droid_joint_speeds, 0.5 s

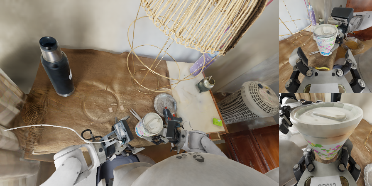R joints -123 -54 77 -127 -72 -36 7, 262 -18 125, 41 90 -14, 91 -41 0, 75. L joints 122 -52 -72 -128 75 -35 3, 240 31 173, 35 -93 -11, -94 -35 0, 126. Camera 149 197 701, 41 -32 -85, -14 -95 29

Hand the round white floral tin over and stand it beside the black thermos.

[0.00, 0.00, 0.00, 0.00, 0.00, 0.00, 0.00, 0.73, -0.21, -0.20, 0.21, 0.06, 0.04, 0.04, -0.20, 0.00]
